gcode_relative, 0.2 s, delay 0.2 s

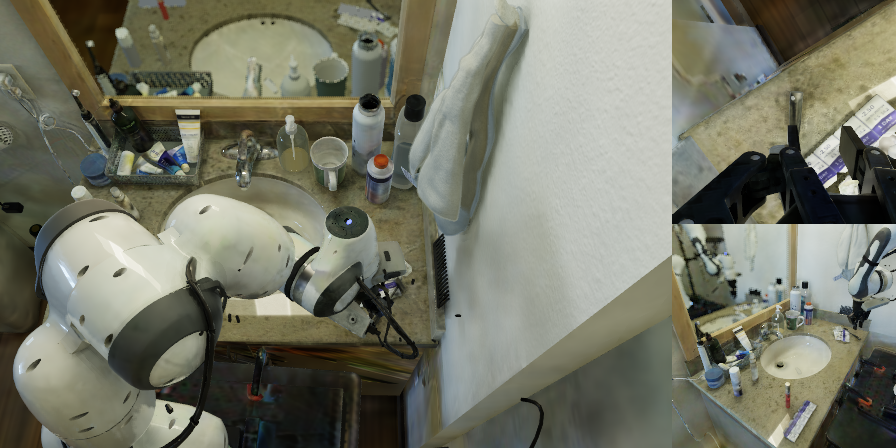R 306 -319 88, -8 -13 -99, 50 85 -15, 34. Camera -65 -288 1186, 46 4 -89, 7 -100 -1

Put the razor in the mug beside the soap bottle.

G91 G1 X0.1 Y0.8 Z0.1 A0.0 B0.0 C0.0 S34.7
